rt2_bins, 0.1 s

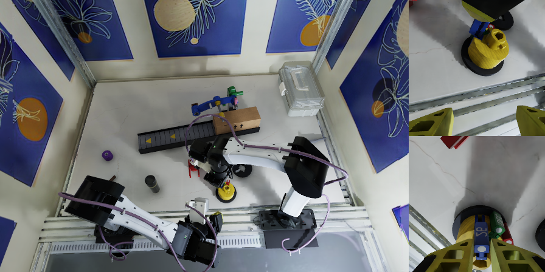R 140 -58 80, 0 1 -100, 83 -56 0, 12. L 17 -24 81, 68 -43 -60, -23 -90 38, 50. Camera -196 -23 941, 53 1 -85, -3 -100 -3

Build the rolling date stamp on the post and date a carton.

0 128 128 128 128 128 128 253 128 128 128 128 128 128 117
